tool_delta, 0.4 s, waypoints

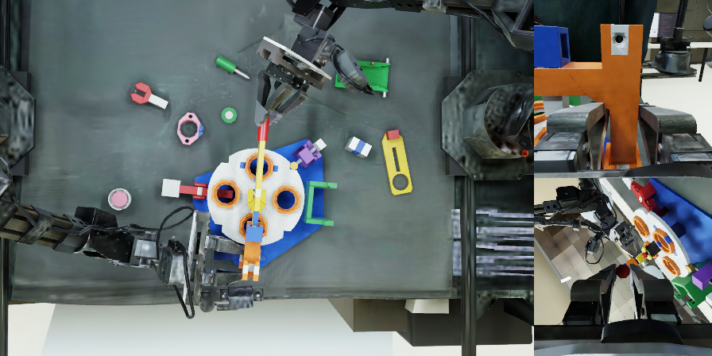R 35 698 111, -44 24 -86, 60 80 -8, 16. L 9 758 -118, 99 1 -14, -14 0 -99, 24. Camera 852, 6 100 3, 100 -6 0

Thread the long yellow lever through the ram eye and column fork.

R496501502495497509484 L500499500501500500476
